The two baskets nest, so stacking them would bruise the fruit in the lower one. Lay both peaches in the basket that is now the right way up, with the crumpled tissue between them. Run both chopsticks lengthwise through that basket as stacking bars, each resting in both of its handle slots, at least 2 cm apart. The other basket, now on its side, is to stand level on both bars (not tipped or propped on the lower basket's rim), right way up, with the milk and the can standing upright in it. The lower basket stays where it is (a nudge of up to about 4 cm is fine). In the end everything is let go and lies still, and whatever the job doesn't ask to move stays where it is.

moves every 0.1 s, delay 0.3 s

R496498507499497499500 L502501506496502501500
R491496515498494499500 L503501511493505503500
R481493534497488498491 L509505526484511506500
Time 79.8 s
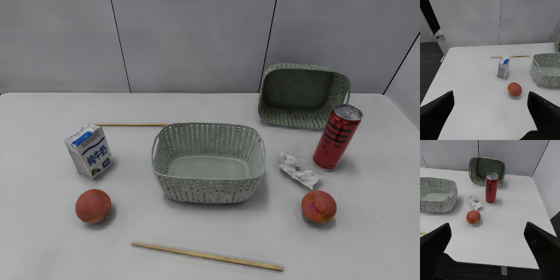C543 R570553281493548587599496509100 L422549283502547588600501497100

R472491550496483497491 L514507539478516508500
R466497564496482496487 L521517551474521511500
R464502572497482496491 L526526557472524512500
R466515572497486496488 L530540554472525512500
R469525570497488495491 L534549548472525510500
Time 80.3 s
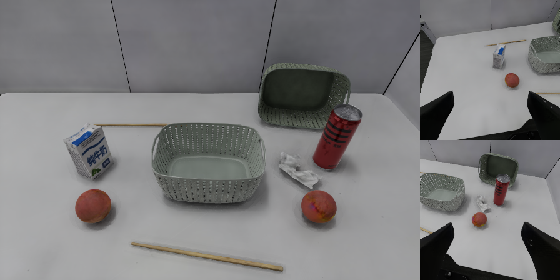C543 R564553292483555582597495523090 L425553292508566575599506484100

R474539565497492493490 L535556540474524509500
R477548561497494491493 L534559535476523508500
R483556554498497488500 L530554527481520506500
R488560550498498486500 L525549521484516505500
R493558538498498486500 L519535514489511503500
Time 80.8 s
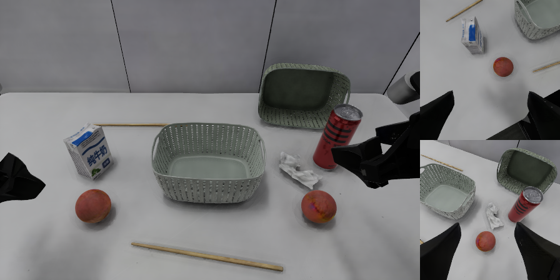C543 R551565319473565571590492542072 L436573311513593535586507449100

R496551529499498487500 L514525509493508501500
R499537519500499490500 L509512506497504500500
R500526513500500492500 L507505504
R500513509501500495500 L505501503
R500505506 L504501502
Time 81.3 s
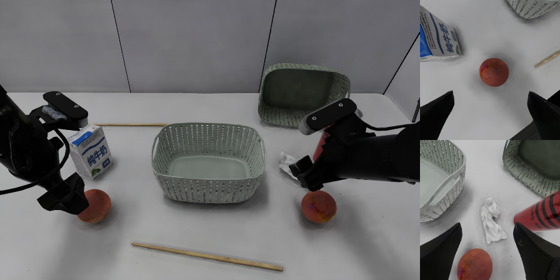C543 R547591334482574565586479547070 L443590317511599513574500433100

R500501505 L504501502
R500500504 L504501502
R499500504 L503501502
R499500504 L502500501
R499500503
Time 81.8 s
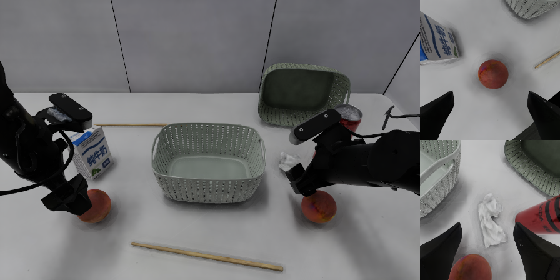C543 R547596336486575564585475547070 L444590317511599512573500432100

hold
hold
hold
hold
R501507506 L501507501
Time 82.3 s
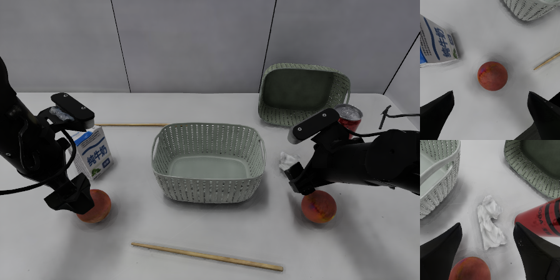C543 R547596337487575565585474547070 L445590317512599512573500432100

R501514513 L502514501
R499524522 L504529502
R498529528 L505542501
R498525524 L505544501
R499518519 L504539502
R501509510501501501460 L502528501
R502503505501501501460 L501521499
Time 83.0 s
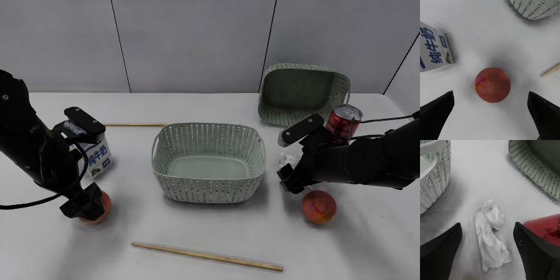C543 R545605344487575564584474548070 L447600319512599512574500432100

R503500502500501501467 L500512497499501500460
R503500501500501501481 L499507496499501500460
R503500501500501501481 L499503496499501501464
R503500500500500500481 L498503496499500501483
R503500500 L498502495499500501489
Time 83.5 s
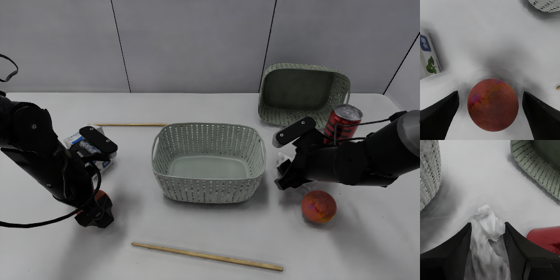C543 R545608347486575565584474548041 L448609321512598513574500432077

L498502495499500501491
L498502496499500501491
L498502496499500501491
R498495497 L498502496
R497489494 L498502496
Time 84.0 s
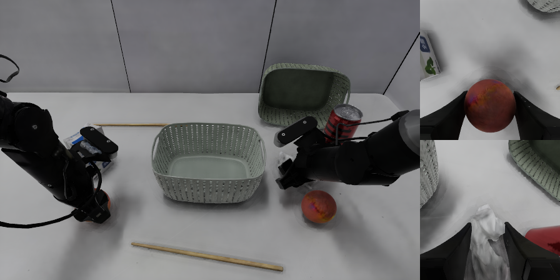C543 R545608347486575565584474547041 L448609321512598513573500432059

R496478492 L498495496
R495469491 L498489496
R495471493 L499477497
R496477494 L500466500
R496486497 L501465505
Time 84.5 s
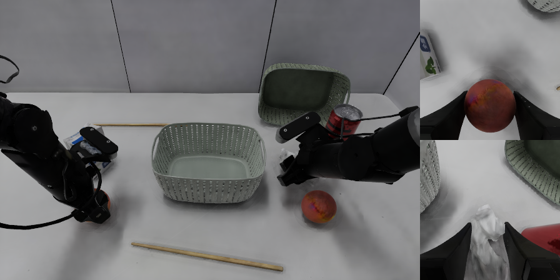C543 R546604347487574566585474546041 L448609320512598513574500432059

R495491498 L502469508503500498490
R495494499 L503479508503500498490
R495495500 L503485509503500499490
R495495500 L502488509503500499490
R495495500 L502489510503500499490
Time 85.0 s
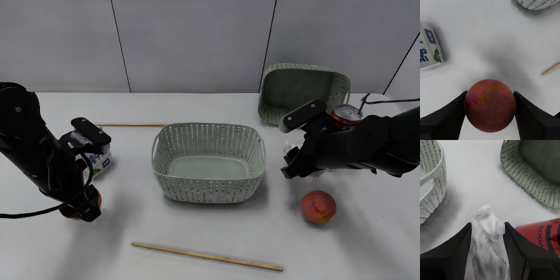C543 R546598345488575565585474546041 L447602317510599509573499432059

R495496499 L503489510504500498490
R497497500 L503490510504500498490
L501492507503500499490
L501495504
L500497502
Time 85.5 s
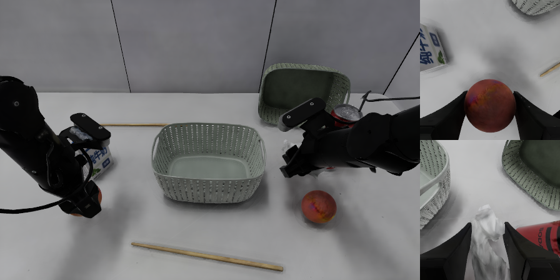C543 R545597345487575565584474547041 L448600318511599510573499432059

hold
hold
hold
hold
hold
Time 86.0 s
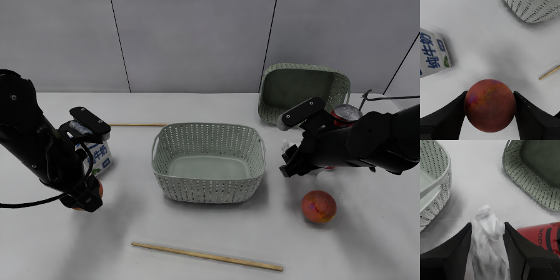C543 R545597345486575565584474547041 L448598320512599512573500432059

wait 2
L507496502499504500490
L513491504499507500490
L528480509499515502490
L540472511498521503490
L551466516503527505490
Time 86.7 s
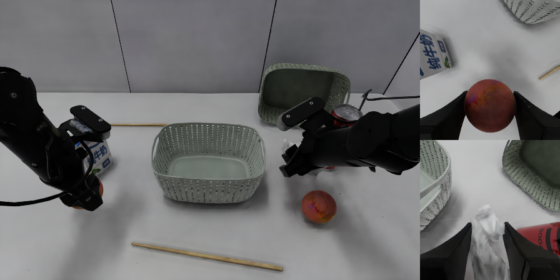C543 R545597345486575565584474547040 L449597320512598513572500431059

L555464520508530505490
L554472523513530505490
L551479526515529504490
L542495525511526504490
L536506524506523503490
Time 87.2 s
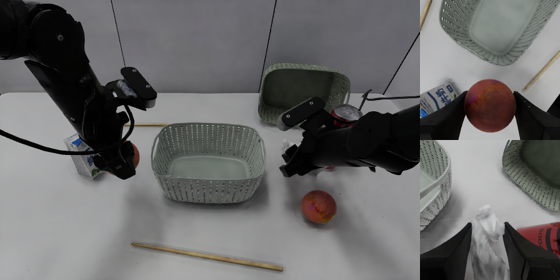C543 R545597345486575565584474547040 L468582328514598515547507412059

L528522522498520503490
L523533519492519502490
L516548513485516502490
L510557509481513502490
L504554504485508501490
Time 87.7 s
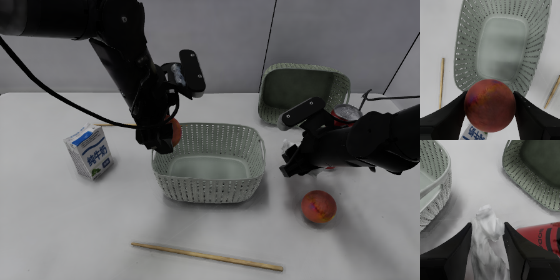C543 R545597345486575565584474547040 L484581338517596521514518403059

L502547500490505500490
L501535499495502500490
L502527499
L502519499499500500517
L501513498499500500517
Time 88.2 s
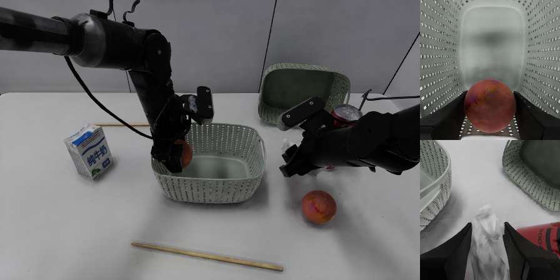C543 R545597345486575565584474547040 L486599342517599500499500400059

L500510497499500500511
L500509497
L500509496
L500509496
L500508497
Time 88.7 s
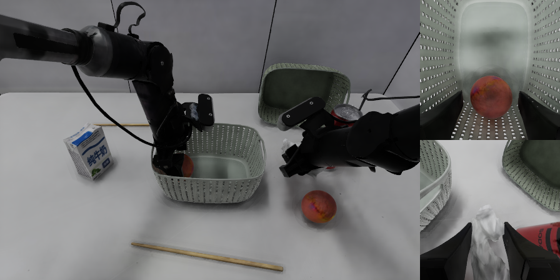C543 R545597345486575565584474547040 L487603342517598501499501400074

R497493499497500504490 L499497497
R493486499494499508490 L499487497
R485468499487500514490 L496467500500500498500
R480455499481500519490 L494448503501499496500
R477451498475504516490 L487439513504499492500
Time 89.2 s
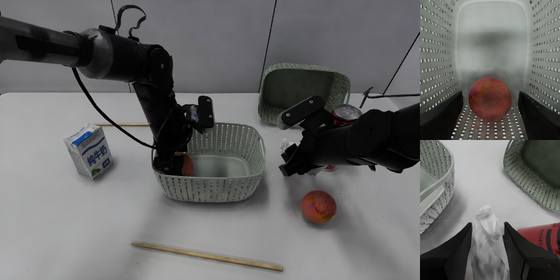C543 R543595345484575564584477548040 L487604342518598500499500400074

R474453497472506512490 L479438520506499489500
R473464496473513504490 L472457528508502489494
R471475496475516497490 L468473532508505491494
R468493496480520492490 L466496541509507496478
R467504498484523488490 L464511549509508500481
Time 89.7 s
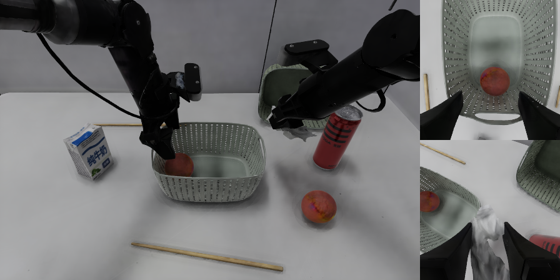C543 R533575348468584544588509546040 L482588345525597502500502400073

R464519499492527487490 L463527558508503503473
R461529499499529486490 L462535563507498503481
R460544499506529488490 L465529561507493502489
R461554499511528489490 L467522557507492501500
R469560500512523492490 L475510543506494500500
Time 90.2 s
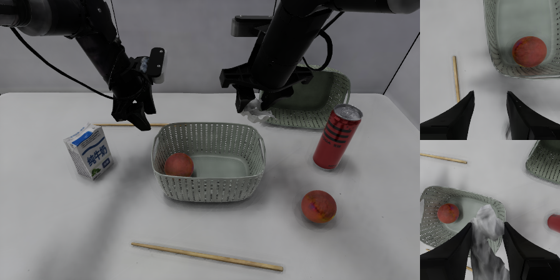C543 R517571348487594532598507518040 L468591363529595508493511401038

R475561501513518495490 L482502532505497500500
R485553502510511497490 L490497518503499500500
R494547502507507498490 L495495509
R499536502504503498490 L498495502
R500528501 L499495501
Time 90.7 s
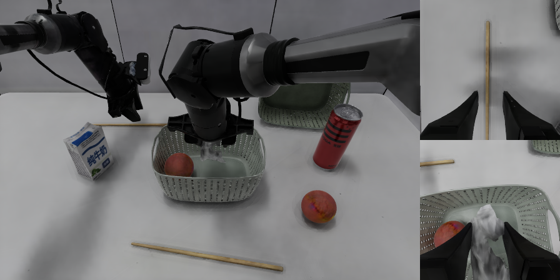C543 R502592347511589544599495485040 L457601382528594518503517402032

R501519500501500499519 L499495501
R501512499500500499519 L499495501
R501509499500499498513 L499496501
R502508499 L499497501
R502508499 L499498501
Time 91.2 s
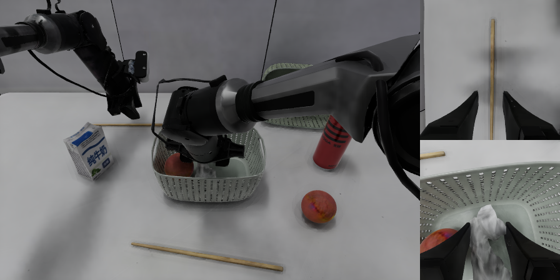C543 R501602347514587548598496480050 L456601383528594518503518402032

R502507499 L500498501
R501499496
R500491494
R503477489496494500500
R507464486492489501500
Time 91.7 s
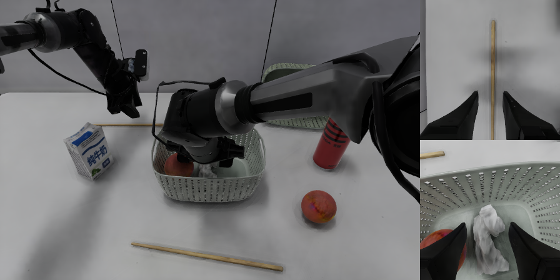C543 R501603347514587548598495480057 L457600384528594518503518402032

R521452479486480501500
R534447474481473501500
R549456468479468499510
R555466464480465498510
R562484462482463496519
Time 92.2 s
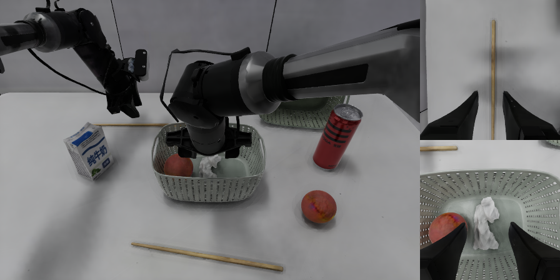C543 R503592342506591541600495497057 L456600384528594518502518402032

R566497461484462494515
R568509465487461493521
R567516470488460493515
R557516478490464495508
R547513484491469496500
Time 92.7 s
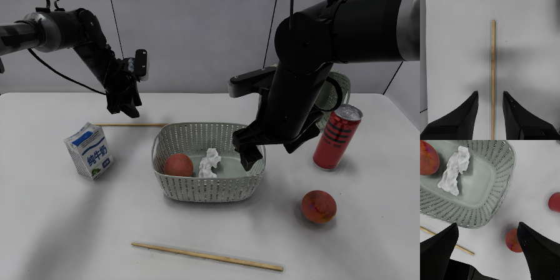C543 R528583328498599516589495546083 L456600384528594518502518402032

R532507490493478498500
R522504493494484500500
R511500496496492501500
R505499496498496501500
R501499496
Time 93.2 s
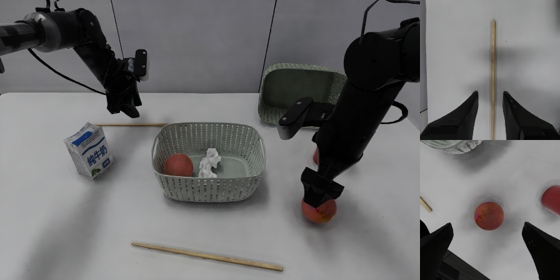C543 R549590321502600502560497580094 L456600384528594518502518402032

R501499497
R500498498
R500498498
R500498498
R501498499
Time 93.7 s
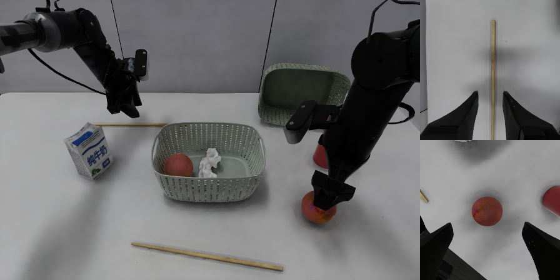C543 R551590320502600500555499583094 L456600384528594518502518402032

hold
hold
hold
hold
R500507500 L501509500
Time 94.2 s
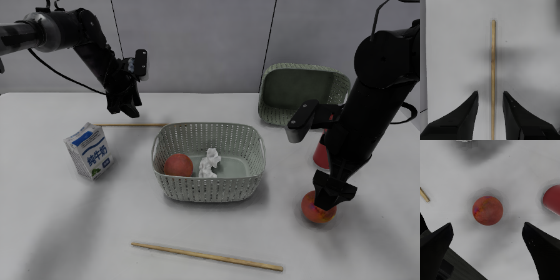C543 R551590320501600500555500583094 L456600384528594518502518402032

R500514499 L503519501
R500529501 L507533503
R499541503 L510545504
R499544504 L512542503
R499540504 L512532502
R499530504 L509518501
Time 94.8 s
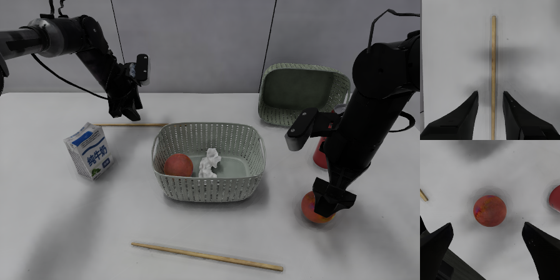C543 R552594318501600499555500583094 L457605385527594519503519402032

R499523504 L507511501
R499515503501501500460 L506511499499500499469
R500509503500501500460 L506511499499500499469
R500506502500501500468 L505511499499500499484
R500505502500501500487 L504509499499500499495
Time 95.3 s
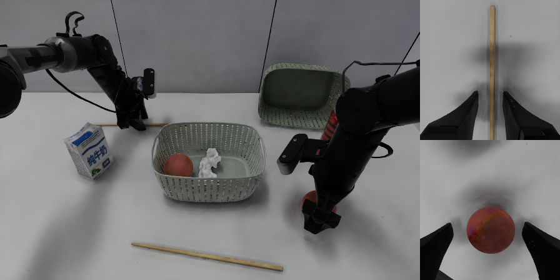C543 R551607318501600499555501583087 L458612385527594519502519402024

R500504502500500499489 L504509498499500500495
R501504502500500499490 L503509497498500500495
R500504502500501500490 L503508497
R500504502 L502508497
R500504502 L501501496
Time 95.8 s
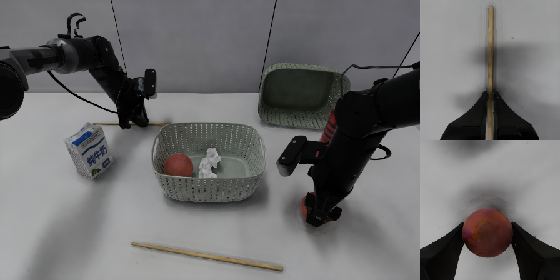C543 R551608318501600499555501583059 L459613386528594519503519402006

R500504502 L500494495
R500497502 L500481495
R500491502 L500469496
R500479501 L499465497
R500468501 L497464500
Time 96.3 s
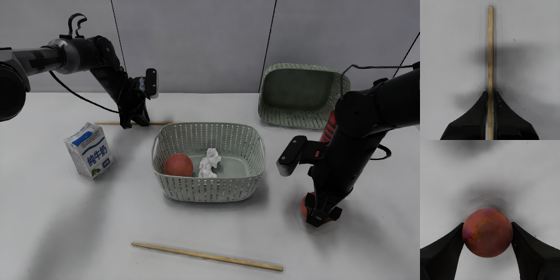C543 R551608318501600499556501583059 L460613386528594519502519402006

R500467501 L496468502
R499472501 L496472503503499500495
R499482500 L496476504504499500495
R499488500 L496477504504499500495
R499491501 L496478504503499501495
